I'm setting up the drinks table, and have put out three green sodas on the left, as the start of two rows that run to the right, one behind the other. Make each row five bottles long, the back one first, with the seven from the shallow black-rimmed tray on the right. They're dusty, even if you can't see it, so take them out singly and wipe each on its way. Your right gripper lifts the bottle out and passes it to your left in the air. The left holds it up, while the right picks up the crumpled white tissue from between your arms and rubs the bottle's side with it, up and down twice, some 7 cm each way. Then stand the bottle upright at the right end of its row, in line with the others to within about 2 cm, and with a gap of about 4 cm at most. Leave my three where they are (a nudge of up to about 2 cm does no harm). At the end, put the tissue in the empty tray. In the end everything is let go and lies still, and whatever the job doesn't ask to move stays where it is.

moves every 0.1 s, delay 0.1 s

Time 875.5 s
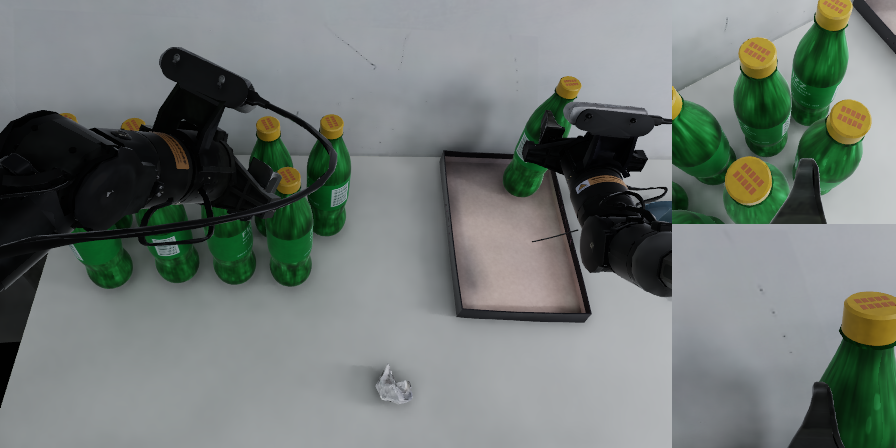C556 R583631385507520598600501493053 L485609342538571559584500446053

R501507529
R500507521
R499507511498500500495
R499505505497500500495
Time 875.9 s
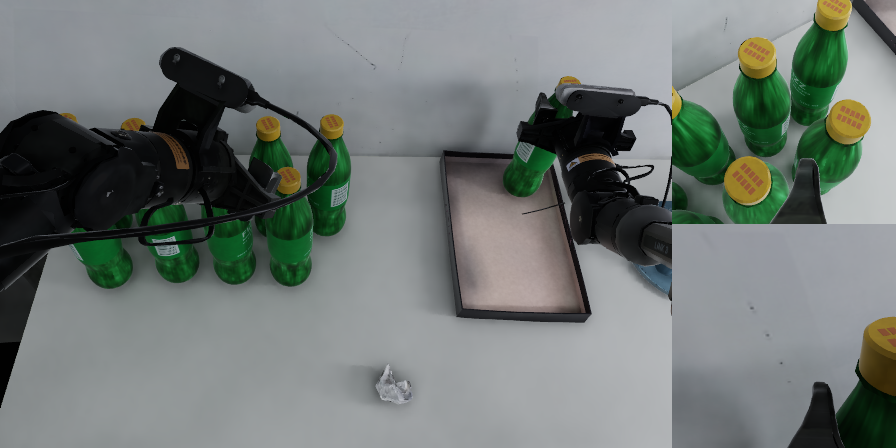C556 R584633395507518598600501493052 L485609342538571559584499446053

R498504501497500500460
R498504500498500500460
R499504499498501500463
R499504499498501500463
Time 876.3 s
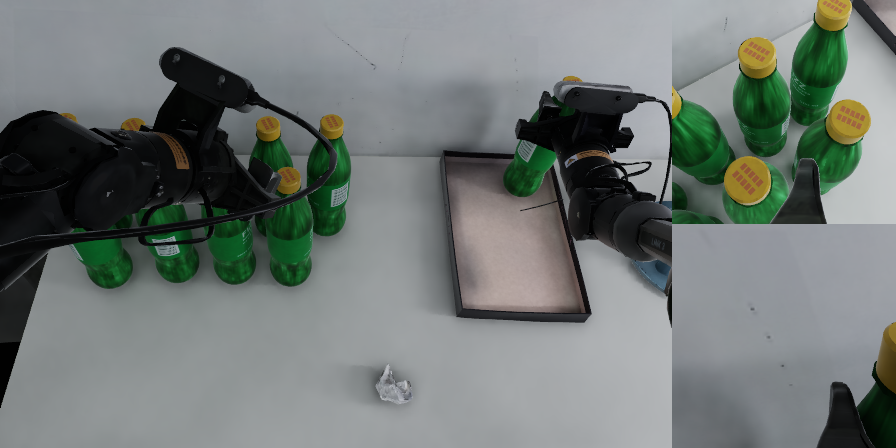C556 R584633396507519598600500493038 L485609342539571559584499446053

R499504499498500500463
R499489499 L502497496500501500500
R499475498 L504494492500502500500
R499448497 L506490485500504500500
